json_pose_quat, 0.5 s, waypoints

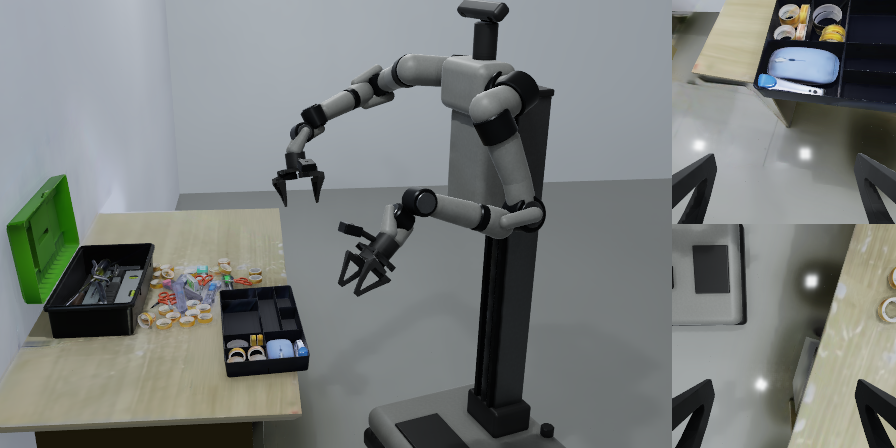R 438 -247 176, 0 35 -94, 100 -1 0, 89. L 512 271 148, 74 11 -67, -2 -98 -18, 89. Base. Camera 1114 1639 836, -36 -87 -34, -92 38 0
{"right": {"position": [0.438, -0.247, 0.176], "rotation": [0.126, -0.699, -0.692, -0.126], "gripper": 0.089}, "left": {"position": [0.512, 0.271, 0.148], "rotation": [0.078, -0.912, 0.044, -0.401], "gripper": 0.089}, "base": [0.000, 0.000, 0.000]}

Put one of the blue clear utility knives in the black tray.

{"right": {"position": [0.439, -0.247, 0.176], "rotation": [0.126, -0.699, -0.692, -0.127]}, "left": {"position": [0.513, 0.271, 0.148], "rotation": [0.073, -0.911, 0.047, -0.403]}, "base": [0.025, 0.005, 0.000]}
